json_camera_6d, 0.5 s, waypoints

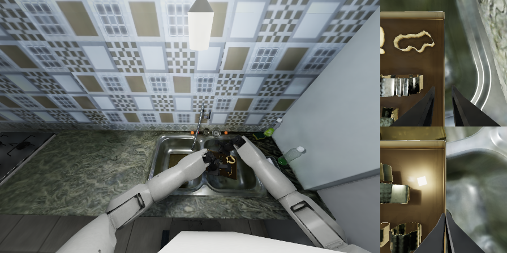R 230 206 844, -45 51 73, 28 -70 66, 2. L 187 314 720, 45 69 57, -27 71 -64, 25. Base. Camera 805, 0 -67 -74
{"right": {"position": [0.230, 0.206, 0.844], "rotation": [-0.850, -0.497, -0.176, 0.276, -0.703, 0.655], "gripper": 0.002}, "left": {"position": [0.187, 0.314, 0.720], "rotation": [0.850, -0.133, -0.510, -0.275, 0.714, -0.644], "gripper": 0.025}, "base": [0.000, 0.000, 0.000]}

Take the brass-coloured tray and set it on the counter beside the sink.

{"right": {"position": [0.230, 0.206, 0.844], "rotation": [-0.850, -0.496, -0.176, 0.275, -0.704, 0.655], "gripper": 0.000}, "left": {"position": [0.193, 0.328, 0.729], "rotation": [0.851, -0.121, -0.512, -0.281, 0.717, -0.637], "gripper": 0.023}, "base": [0.000, 0.000, 0.000]}
